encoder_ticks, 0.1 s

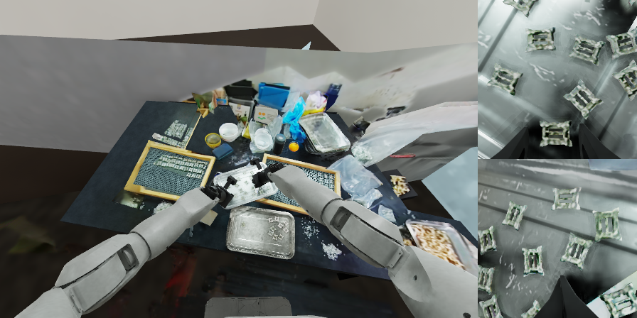R joints -39 -12 61 35 -41 -31 21, 675 -28 38, 26 44 -86, 57 -79 -23, 0. L joints 29 29 -65 -63 38 29 7, 595 106 30, 38 -33 -86, -67 -75 -1, 40. Torso joints -100. Base. Camera 160 62 943, 59 -1 -81, -1 -100 1
1601,1916,2744,2448,1581,1698,2290,0,2382,2377,1311,1333,2478,2378,2132,40,-100,0,0,2048

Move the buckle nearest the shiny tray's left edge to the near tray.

1599,1918,2746,2445,1581,1686,2288,0,2381,2375,1310,1336,2476,2374,2132,41,-100,0,0,2048
